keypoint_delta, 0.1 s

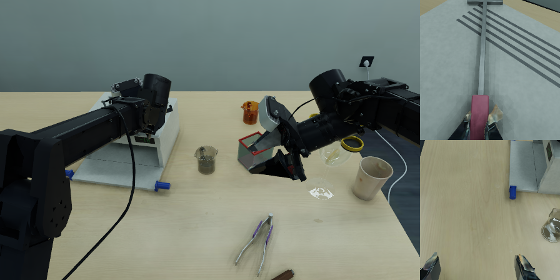R 90 403 416, -83 56 5, 6 0 100, 61. L -202 471 631, -42 56 71, 86 0 51, 14. Camera 605, 0 65 76, 100 0 0

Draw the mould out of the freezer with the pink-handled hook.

R500500500499500496500500505 L499492500489499492512499506
